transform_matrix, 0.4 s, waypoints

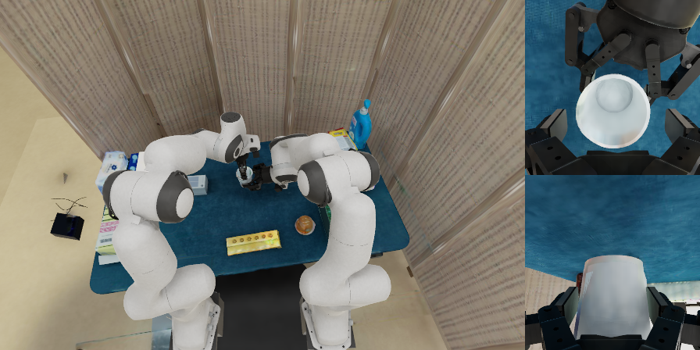R 539 52 103, 18 84 -50, -98 21 0, 59. L 538 57 178, 1 -6 -100, -99 -12 0, 85. Camera -197 -31 1209, 56 0 -83, -3 -100 -3
right matrix: -0.107 -0.978 0.180 0.539 -0.493 0.209 0.845 0.052 -0.864 0.002 -0.504 0.103; gripper: 0.059
left matrix: 0.117 -0.993 0.006 0.538 -0.991 -0.117 -0.060 0.057 0.061 0.001 -0.998 0.178; gripper: 0.085

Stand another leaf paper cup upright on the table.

right matrix: -0.108 -0.978 0.179 0.539 -0.493 0.209 0.845 0.052 -0.864 0.003 -0.504 0.103; gripper: 0.020
left matrix: 0.118 -0.993 -0.006 0.540 -0.993 -0.118 0.001 0.059 -0.002 0.006 -1.000 0.173
